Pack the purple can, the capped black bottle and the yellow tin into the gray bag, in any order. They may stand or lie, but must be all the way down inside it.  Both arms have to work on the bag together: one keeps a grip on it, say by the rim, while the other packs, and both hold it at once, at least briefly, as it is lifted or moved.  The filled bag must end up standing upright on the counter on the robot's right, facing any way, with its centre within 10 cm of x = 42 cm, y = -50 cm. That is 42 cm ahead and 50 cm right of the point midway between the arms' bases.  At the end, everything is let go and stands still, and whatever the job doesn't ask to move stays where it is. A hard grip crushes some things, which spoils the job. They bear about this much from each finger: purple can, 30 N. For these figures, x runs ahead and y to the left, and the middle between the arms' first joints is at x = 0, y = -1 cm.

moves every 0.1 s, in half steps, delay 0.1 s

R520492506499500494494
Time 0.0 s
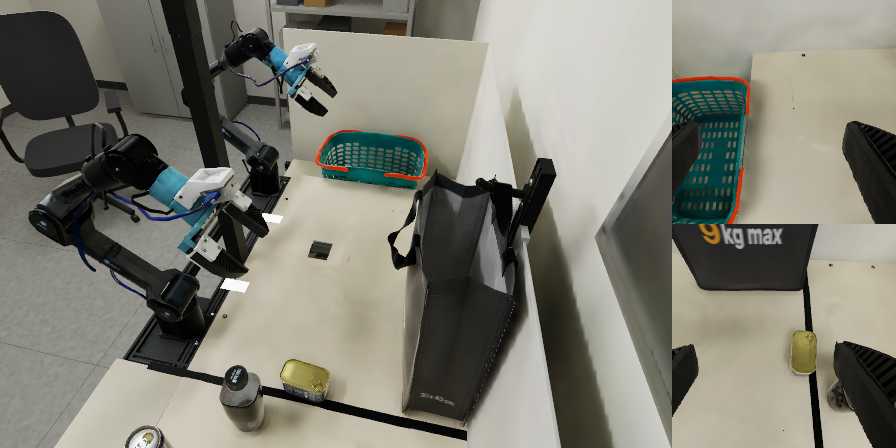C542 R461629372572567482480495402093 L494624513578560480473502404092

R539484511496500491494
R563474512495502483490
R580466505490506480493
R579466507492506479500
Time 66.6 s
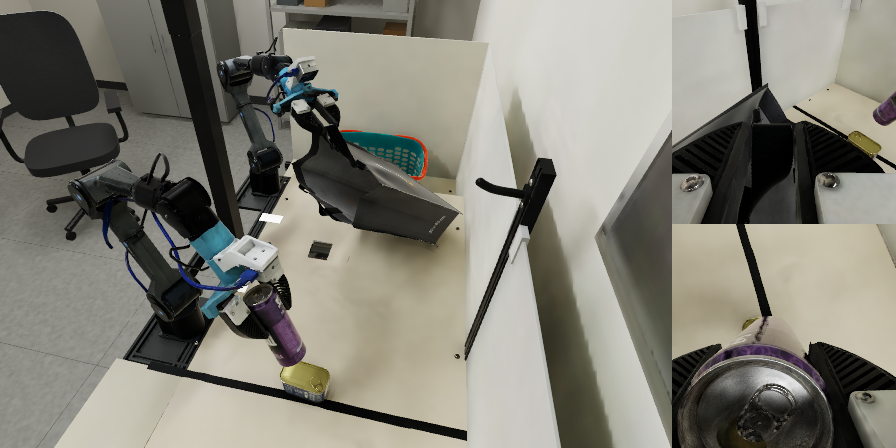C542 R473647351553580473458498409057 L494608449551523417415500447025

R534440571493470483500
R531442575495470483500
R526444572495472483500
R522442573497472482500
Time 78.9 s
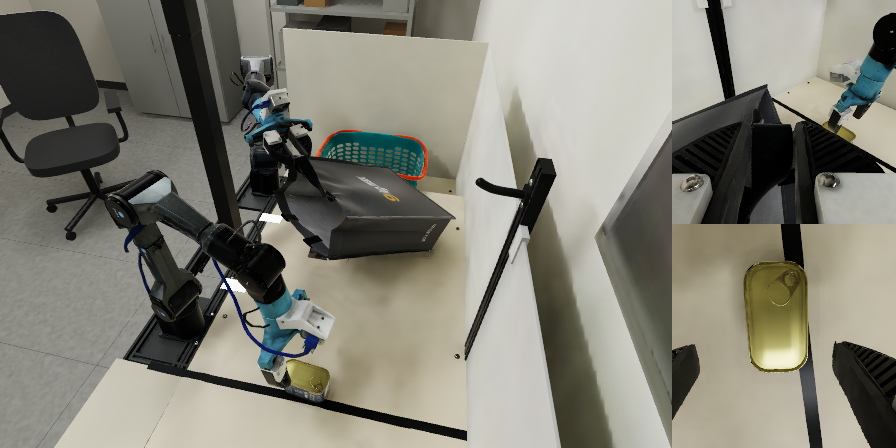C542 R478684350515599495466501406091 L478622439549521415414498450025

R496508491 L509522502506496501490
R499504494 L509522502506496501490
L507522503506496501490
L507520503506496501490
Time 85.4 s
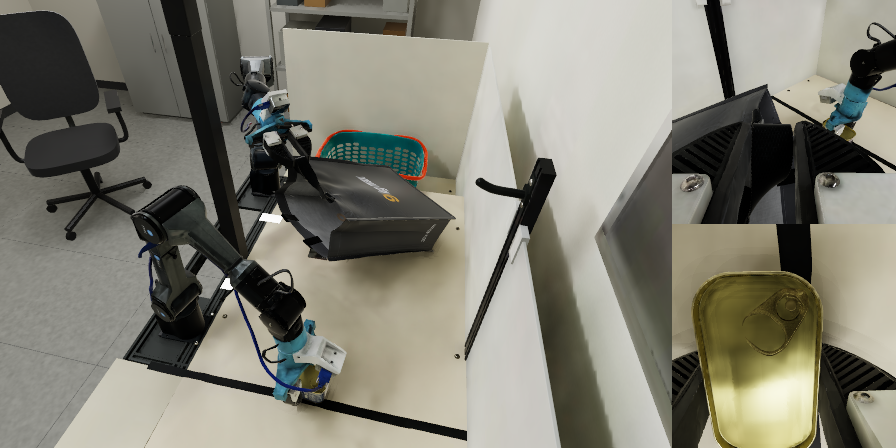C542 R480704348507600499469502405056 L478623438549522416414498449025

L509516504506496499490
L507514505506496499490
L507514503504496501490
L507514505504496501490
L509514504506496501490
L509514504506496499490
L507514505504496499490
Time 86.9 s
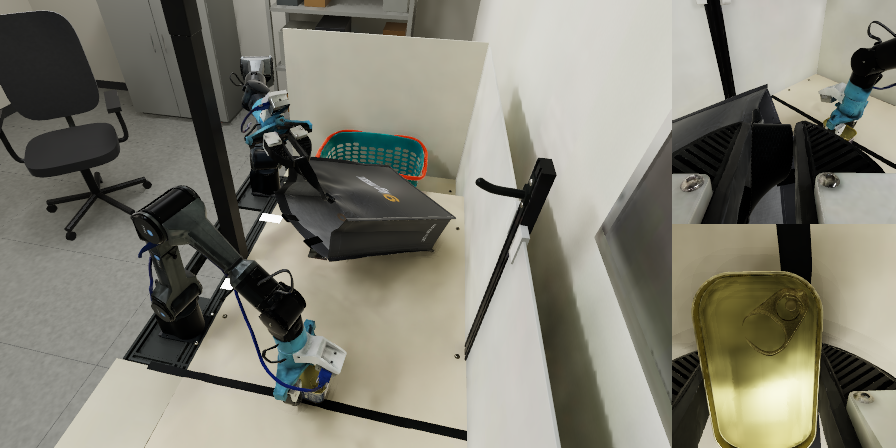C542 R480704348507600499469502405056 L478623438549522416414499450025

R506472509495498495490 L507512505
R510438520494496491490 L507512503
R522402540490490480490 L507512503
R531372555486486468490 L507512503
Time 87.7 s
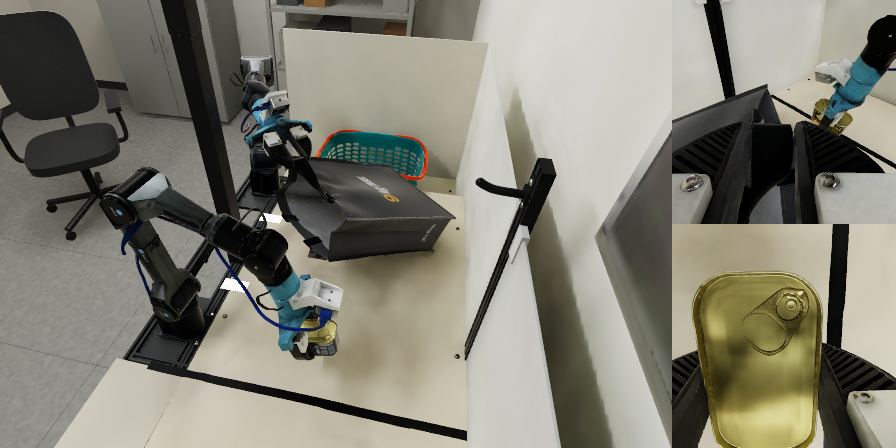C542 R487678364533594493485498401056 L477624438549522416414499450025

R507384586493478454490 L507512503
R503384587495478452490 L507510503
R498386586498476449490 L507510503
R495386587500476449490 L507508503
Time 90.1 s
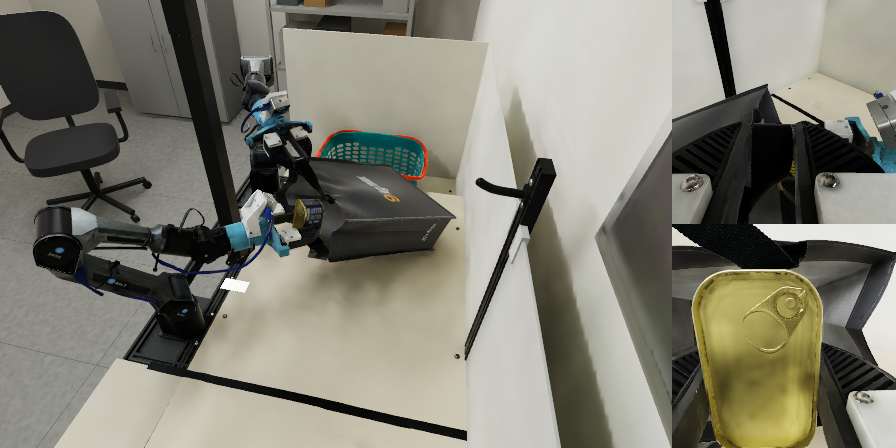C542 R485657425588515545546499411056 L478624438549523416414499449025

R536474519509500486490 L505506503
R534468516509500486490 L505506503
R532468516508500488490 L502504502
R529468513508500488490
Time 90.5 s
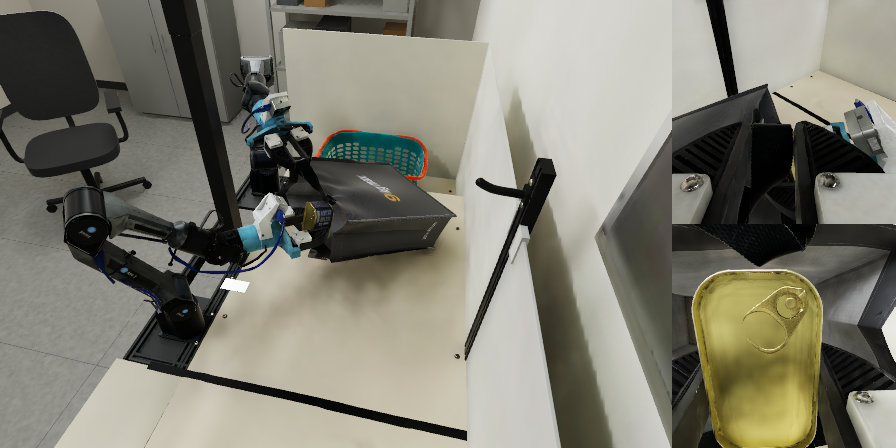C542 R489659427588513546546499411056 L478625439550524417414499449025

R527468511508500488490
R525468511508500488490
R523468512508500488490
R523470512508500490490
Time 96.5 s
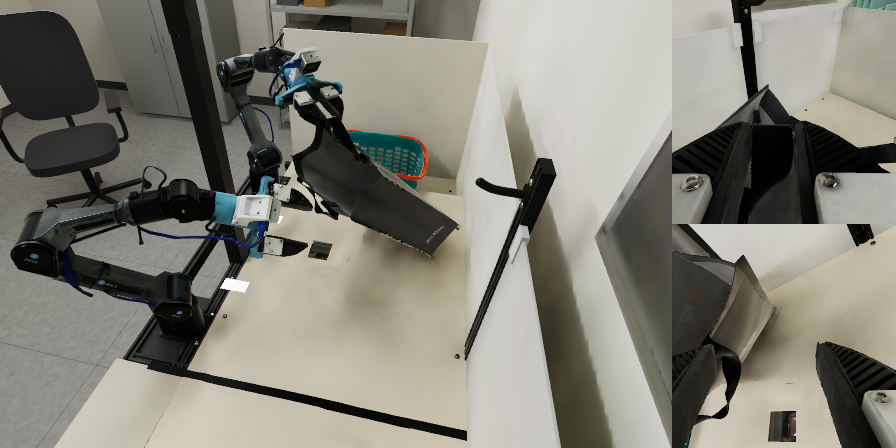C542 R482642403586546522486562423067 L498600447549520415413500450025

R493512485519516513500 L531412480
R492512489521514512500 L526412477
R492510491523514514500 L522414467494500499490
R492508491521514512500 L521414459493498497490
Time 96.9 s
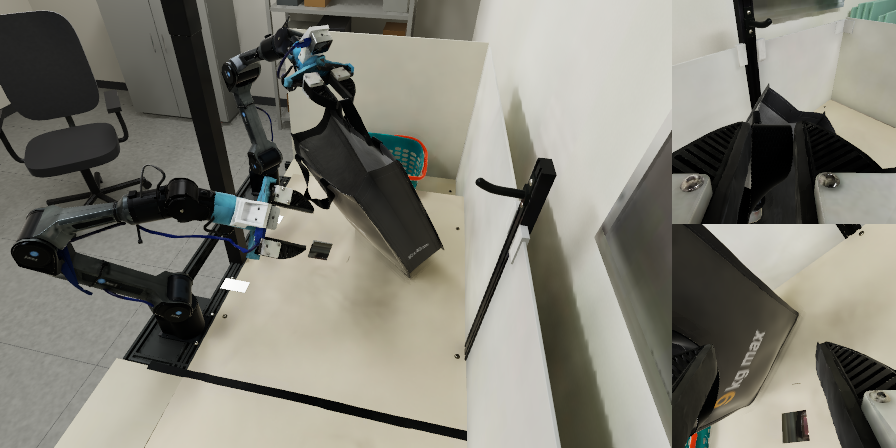C542 R482642401586547520478569431067 L503588443548521415413501451025

R491508496523514512500 L517416454491496498490
R494506499527516511500 L515458464491496496490
R496504501531516510500 L516496477489496494490
R500498508532514508500 L535512501488498492490
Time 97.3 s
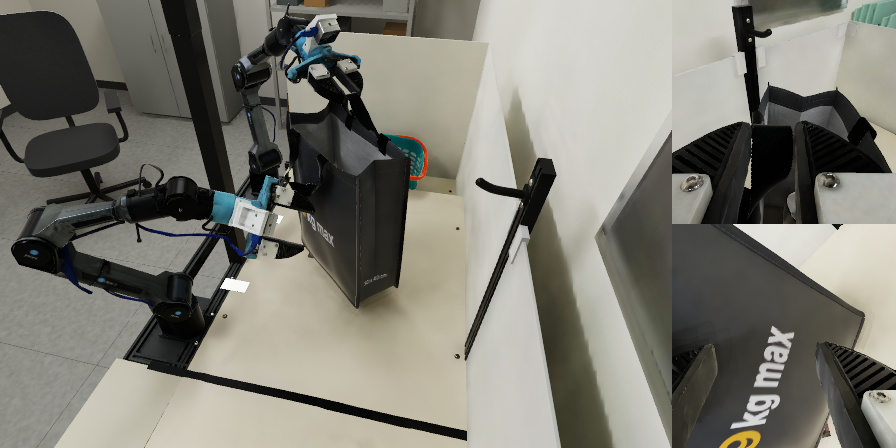C542 R482641400586548519469578445067 L506586436549524416414500449025

R503490516531510504500 L551510521488500492490
R506482519531508502500 L558498534489500494490
R507480525533506500500 L565492542491500494490
R507478533534504497500 L570492545493498493490
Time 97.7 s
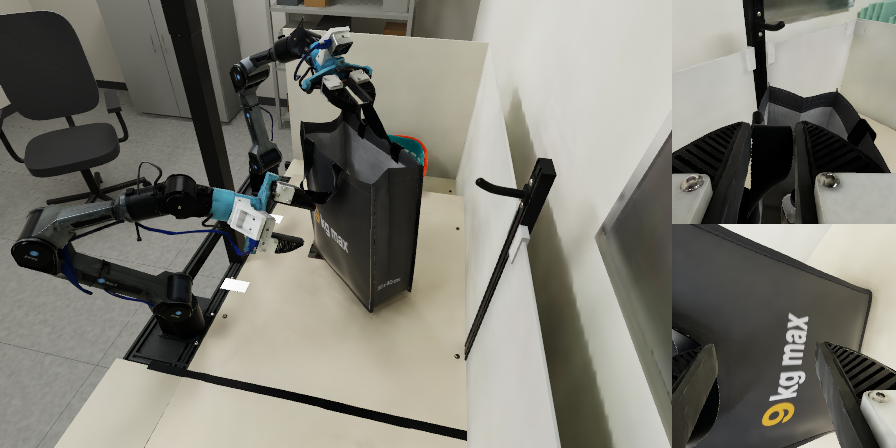C542 R483637402588543522468586461067 L515591440549522416414499450025

R507480535532502498500 L567494540495500493490
R509472547533496493500 L562494537495500495490
R512468553531494492500 L557496532495500497490
R512474549527494495500 L545496524
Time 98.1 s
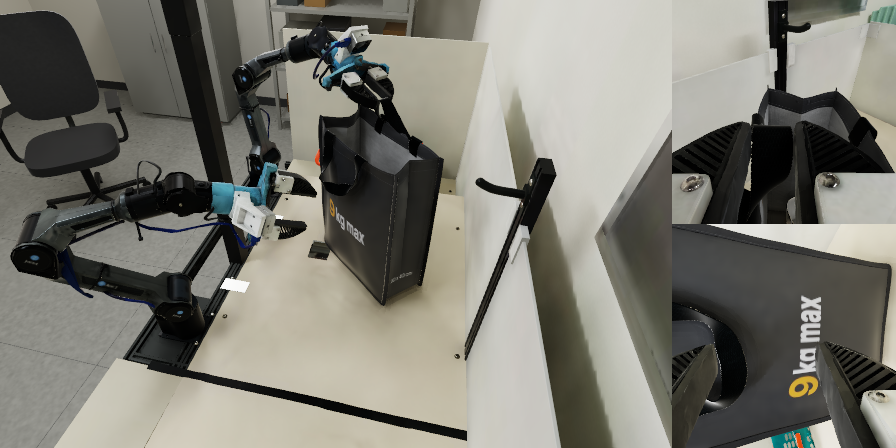C542 R484631409589533531473594478067 L525591447550520416414500449025

R511484547522492496500 L534496516
R512492540512492498500 L524498510
R511498537508492498500 L520498508
R508502533506492499500 L518498507
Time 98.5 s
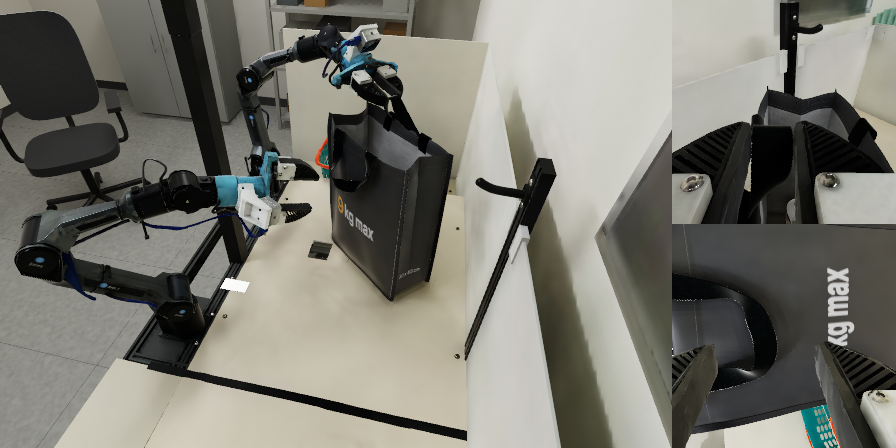C542 R486627416589526538477597488067 L528591449550519415414500449025

R507502525504494499500 L518500507
R507504523504494499500 L515500505
R506508521504494501500 L517500505
R504510522504494501500 L517500505
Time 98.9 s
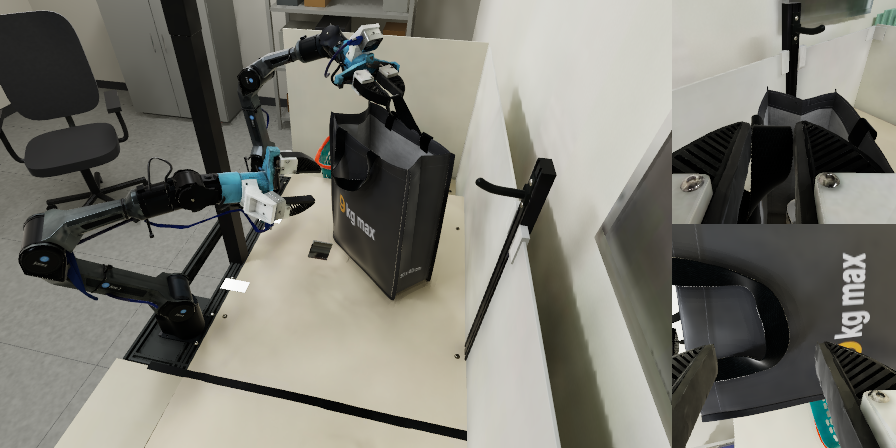C542 R487624419589521541481598490067 L529591450550519415414500450025

R504512522502494502500 L517500505
R504516520 L515500505
R502520512 L515500503
R502522508497498507500 L513500502
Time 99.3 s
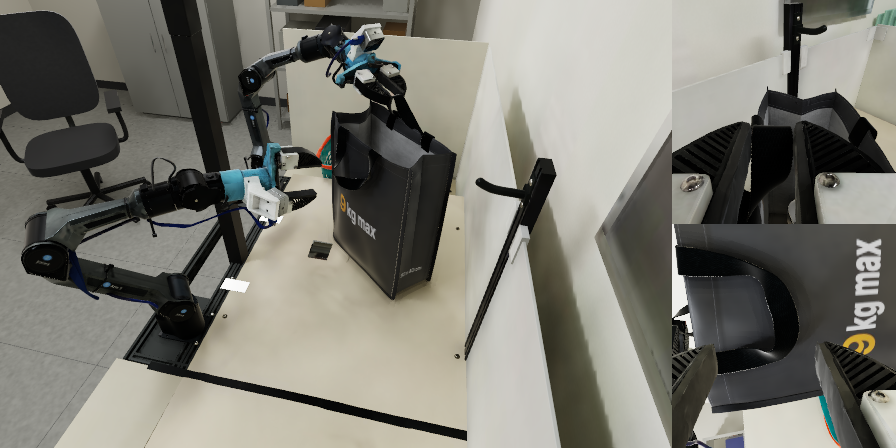C542 R487623421588518544483598493067 L530591451550519415414500449025

R501522504497500507500 L511500502
R501522504497500505500 L511502502
R501522504497500505500 L511500502
R503522504495498505500 L513500502
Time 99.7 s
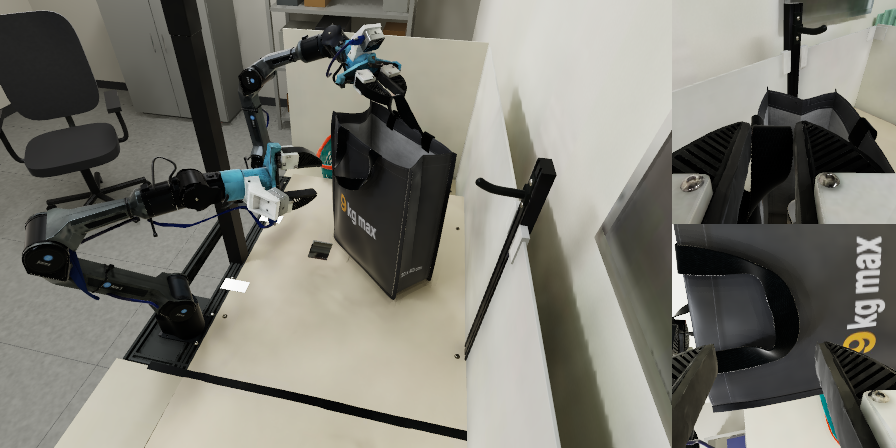C542 R487623422588518543483598493067 L530591451549519415414500450025

R503524504495498507500 L511500502
R501524504495498507500 L511500502
R500522502497500507500 L511500502
R502522500497500507500 L511500502
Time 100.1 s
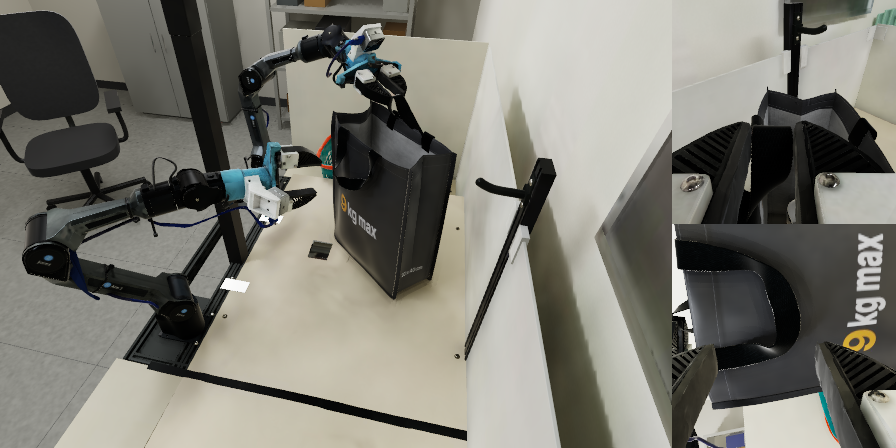C542 R487623422588518544483598493067 L530591451549519415414500450025

R502522500497500507500 L511500502
R502522502495500505500 L510500500
R502522502495500507500 L508500500
R502522500497500507500 L506500499
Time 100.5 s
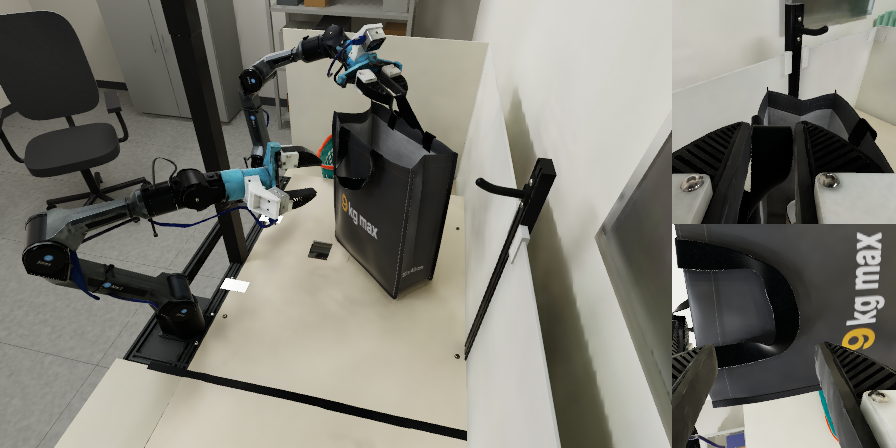C542 R487623422588518544483598493067 L531591451550518415414500450025

R502522500497500505500 L504500499
R502522500495500505500 L504500499
R502522500495500507500 L504500499
R502524500495500507500 L504500499
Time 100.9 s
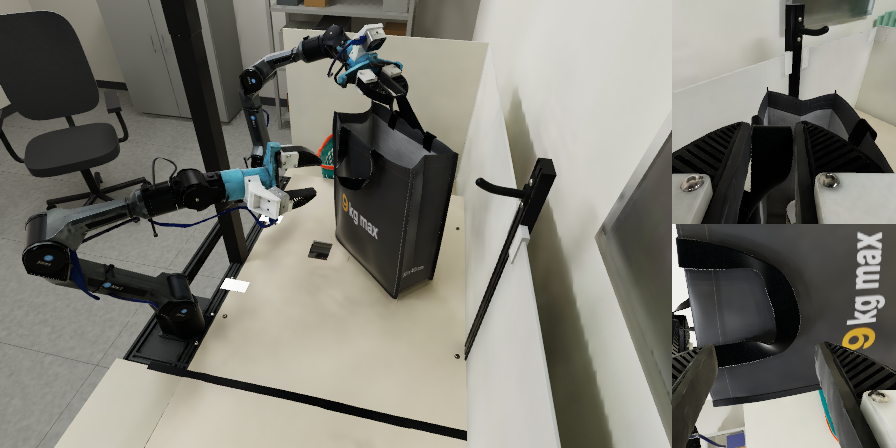C542 R487623422588518544483598493067 L531591451550518415414500450025

R502524500495500507500 L504500499
R502524500495500507500
R502524500497500507500
R502524500497500507500
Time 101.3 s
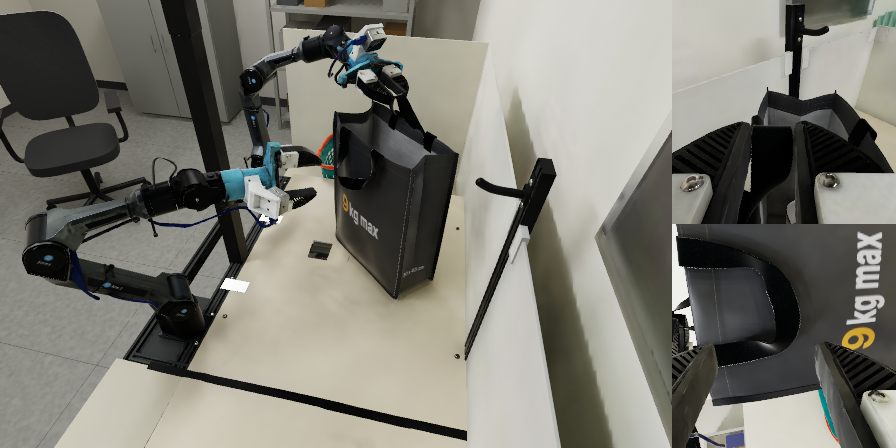C542 R487623422588518545484598493067 L531591451550518415414500450025

R504524499495500507500
R504524499495502507500
R504524499495502507500
R502522500497500507500
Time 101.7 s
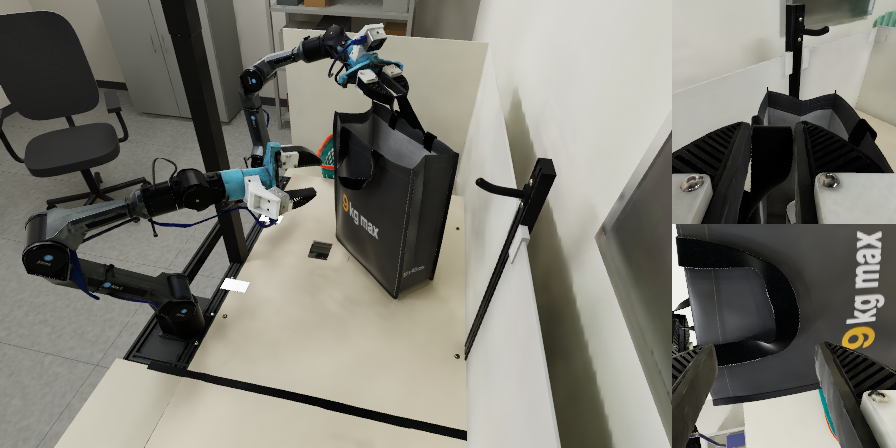C542 R487623422588518544483598493067 L531591451550518415414500450025

R502522500495500507500
R500522502495500507500
R500522502497500507500
R500522502497500507500
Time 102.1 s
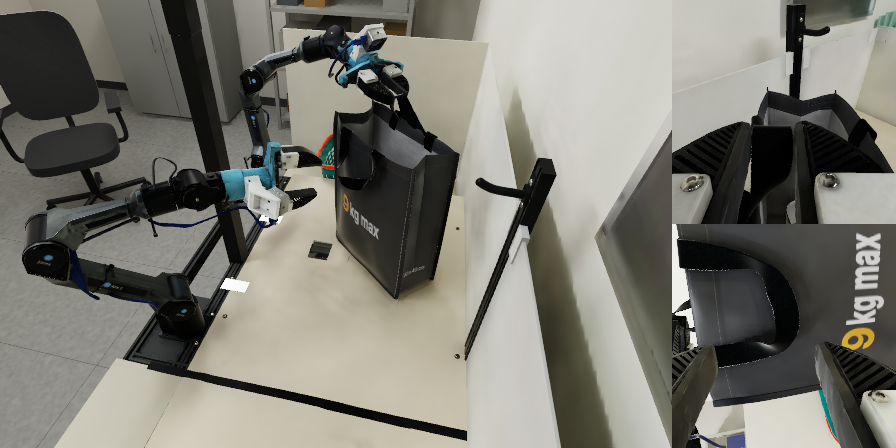C542 R487623422588518544483598494067 L532591451550518415414500449025

R502522502495500507500
R502524502495500507500
R527534513495500505500
R552544526495500505500
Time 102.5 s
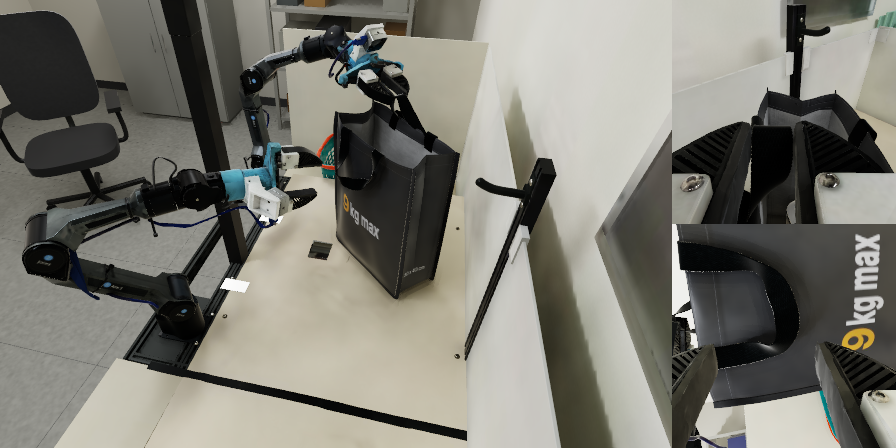C542 R488624422588518544483598493067 L532591451550518415414500449025

R568548534495500505500
R572544537
R577542538
R565526532
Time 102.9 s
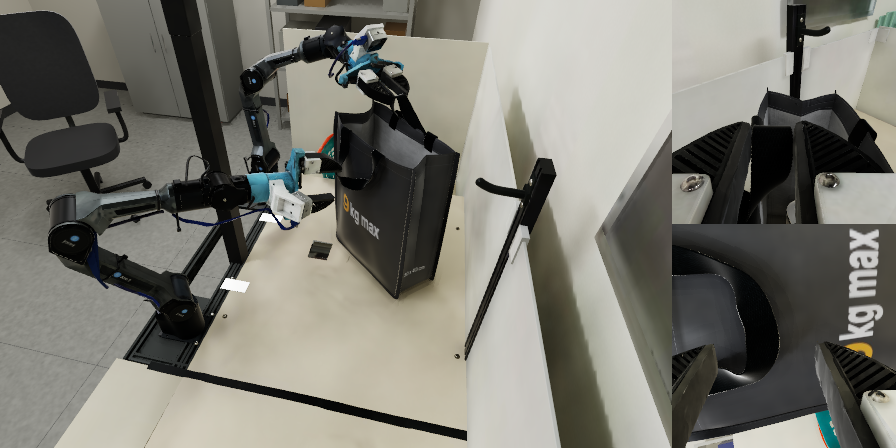C542 R500631429587522543480598491067 L532591451550518415414500449025

R554520524
R544518518
R528516509498500502460
R515514503498500502460
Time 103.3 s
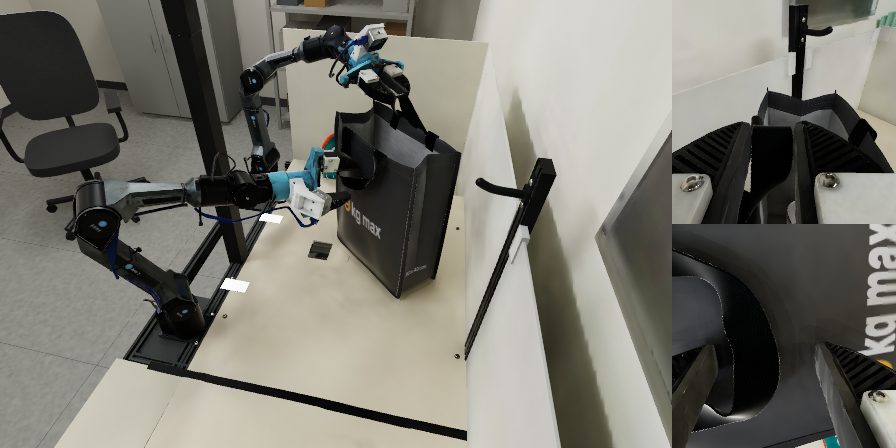C542 R508632432588521544481598492053 L533591452551518416415501448025

R506516501499500504460 L493502497
R504518497497500505466 L493502497
R502524498495500505472 L493502497
R502524498493500505473 L493502497
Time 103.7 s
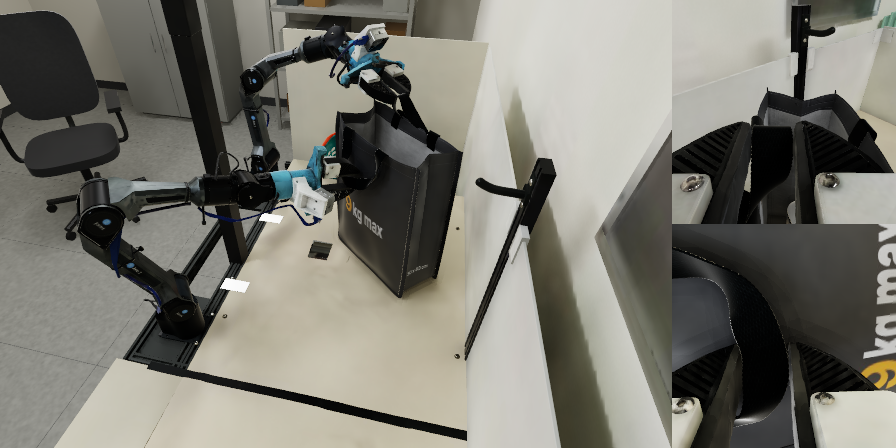C542 R508631432588519544481598494028 L533591452551518416415500448025

R502524498493500505473 L493502497
R502508498494500503490 L493486497
R502492498496500503490 L493470497
R506476489499504504490 L498454488500504500490
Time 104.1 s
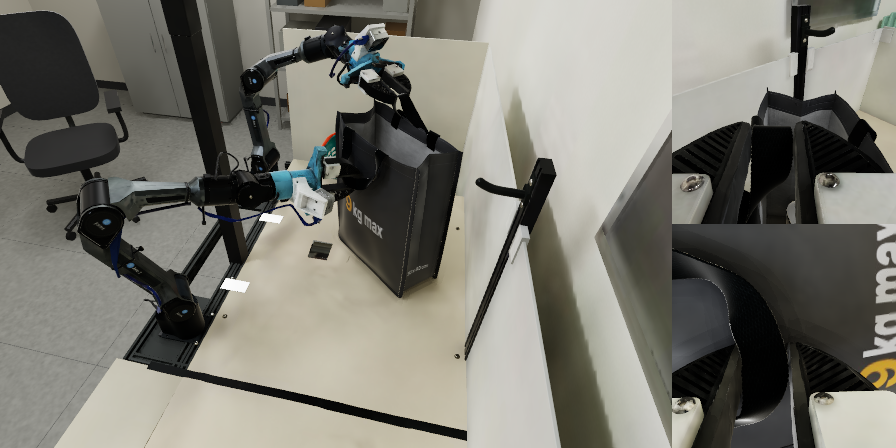C542 R508632432588520544480598496028 L533591451551518416414500448025

R509460482498506502490 L502442479
R512450465500510498490 L506440460500508498490
R513446453503512493490 L512442445498510500490
R510446435505516493490 L508462439494508499540
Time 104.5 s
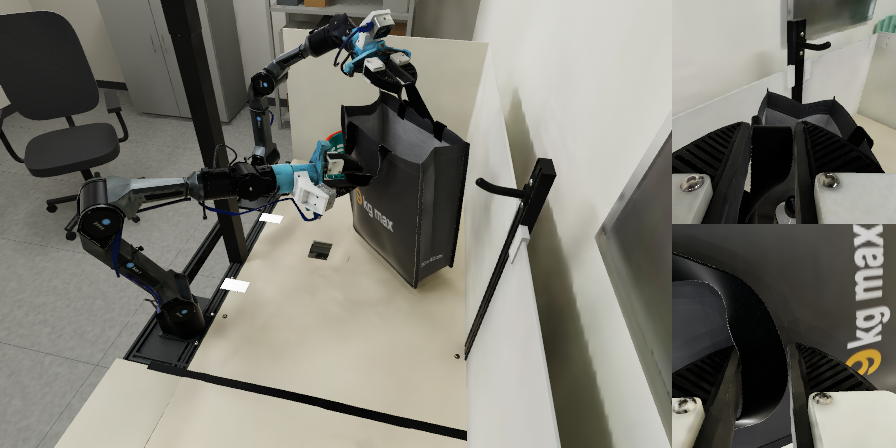C542 R511626428589521540478598497027 L535582446548518414412502452025

R508446425507518493490 L503480442489502498540
R505450434507516493490 L499490455489500496540
R498436429506518487490 L499498472493498497527
R493422422505518483490 L493504485500496498513
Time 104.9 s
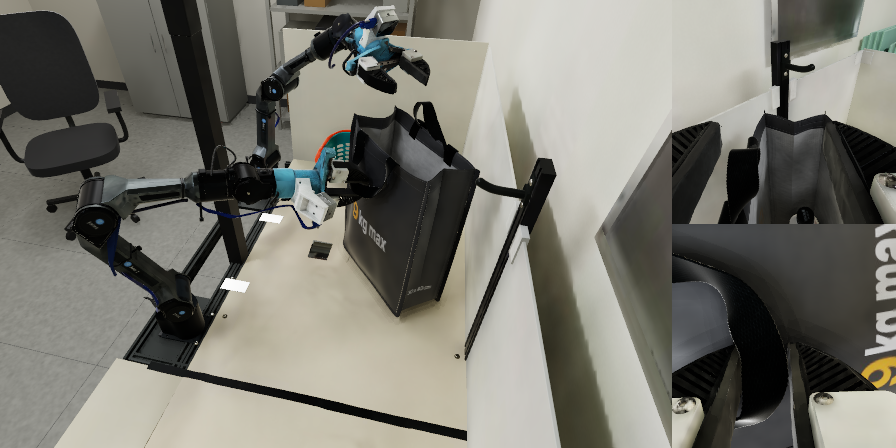C542 R512628418592526531473596499028 L535579437546513412411499454073

R491410412506522478490 L484502489502498498505
R492418436504516479490 L485496495
R482426438502516481490 L490492500
R470432432503516483490 L494494503
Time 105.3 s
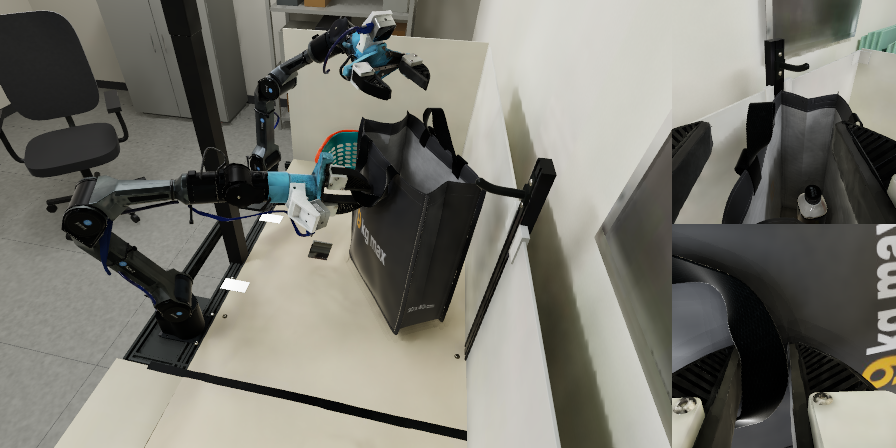C542 R512623406595522521476597504027 L533580435545513412411500454077

R465432423501520484490 L496498503
R465436415499522484490 L496498503
R467442413499524486490 L499498504
R469446414499524486490 L499498504
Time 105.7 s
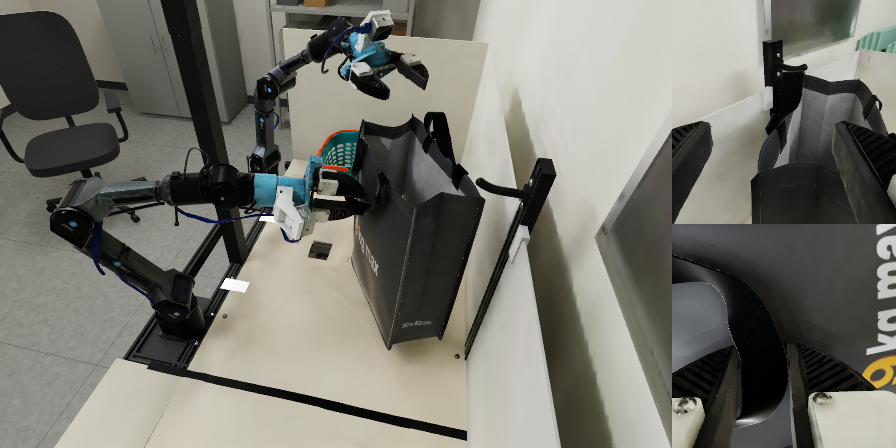C542 R508618393597521510479597507027 L532580435545513412411500454077

R473452414500526488490 L501498506
R478454410497526486490 L501496506
R483456414499526486490 L501496506
R485456411495526487490 L501496506
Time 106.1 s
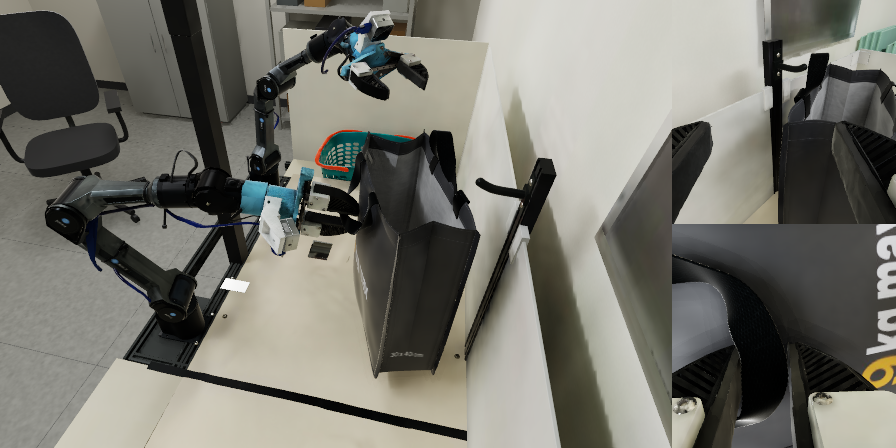C542 R506618378598521495479597510027 L532580435545513412411500454077

R485456411497526486490 L501496506
R485456415497526486490 L501496506
R485456413495526487490 L499496504
R487458413495526487490 L498496502
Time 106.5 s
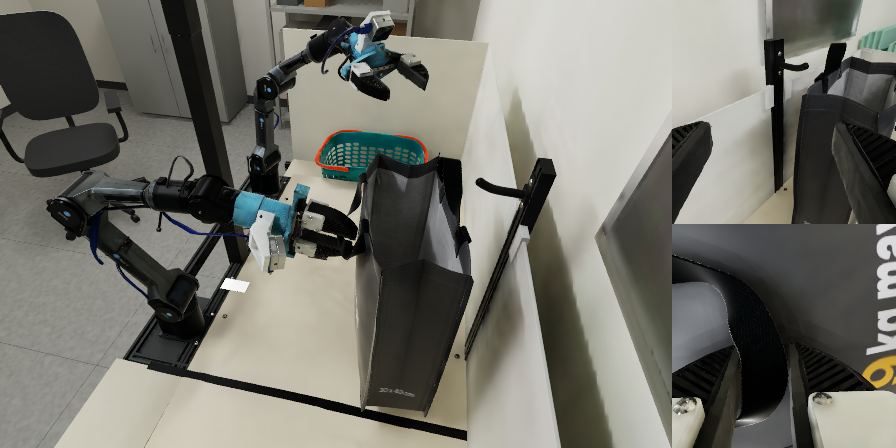C542 R504618364596521481481597513027 L532580435546513412411501454077

R487458413493526487490 L498496502
R487458411493526487490
R485454411493526485490
R485452413493524483490
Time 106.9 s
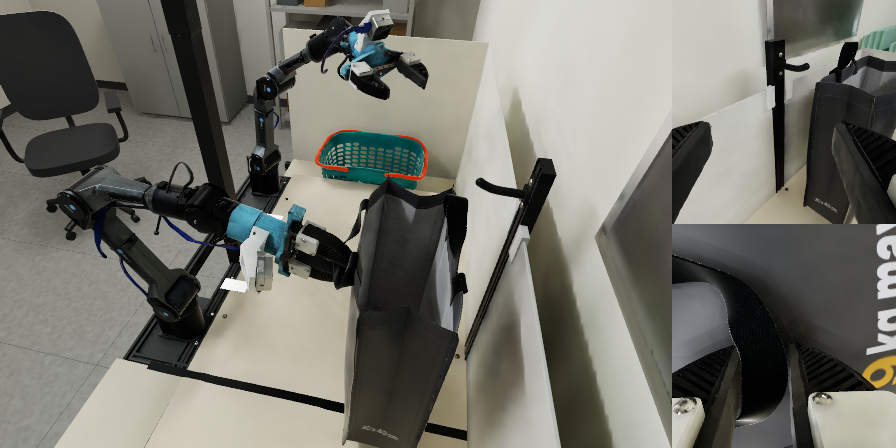C542 R502620349591523467481597516027 L532580435546513412412501453077

R483454414491524483490
R481458412491524483490
R480462416491524485490
R475480425489522486490
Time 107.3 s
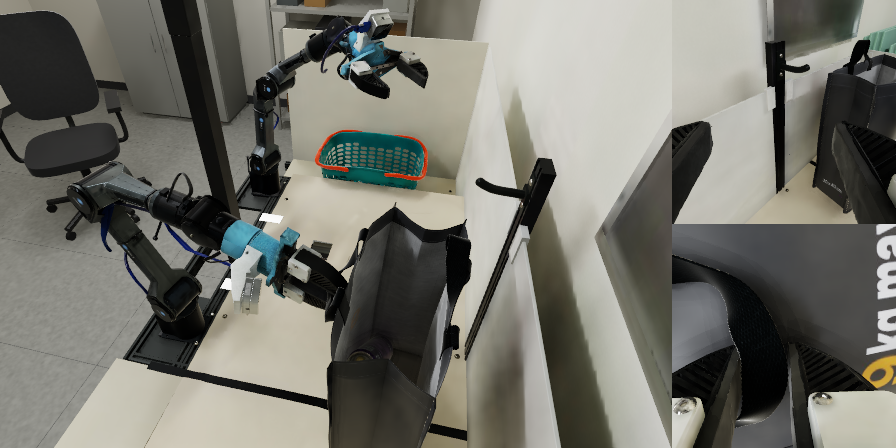C542 R499621335586522455484597518027 L532579435547513412412501453077

R473500434489520488490
R473512444491516487490
R464520470493512493490
R458518492495508497490
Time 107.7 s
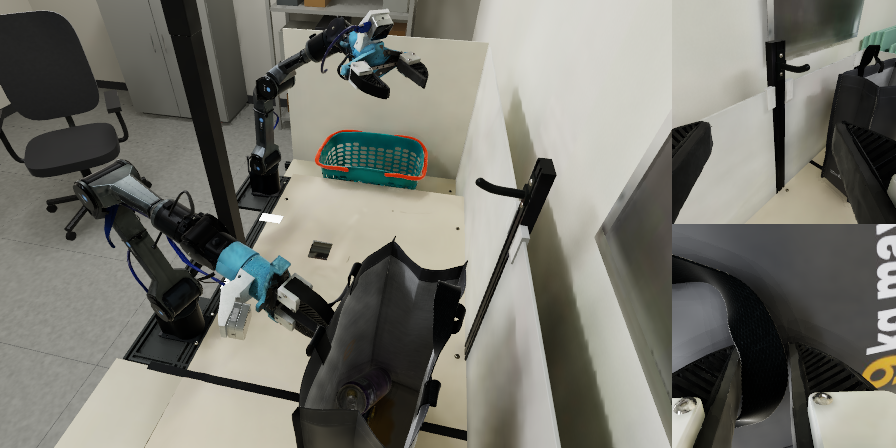C542 R495629327581523446486597519027 L532580435547513412412501453077

R454508505494504499490
R466498505494502499490
R469500506494502501490
R469504506497502505490
